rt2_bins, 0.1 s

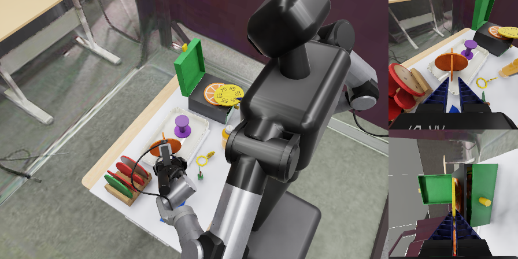R 227 -254 126, 98 -7 -18, -18 2 -98, 6. L 321 166 138, 56 -61 -55, -71 -70 5, 25. Camera -57 585 1182, 29 -47 -84, -85 -53 0

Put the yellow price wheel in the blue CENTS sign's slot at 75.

0 130 138 139 129 122 137 255 130 122 137 120 139 125 192
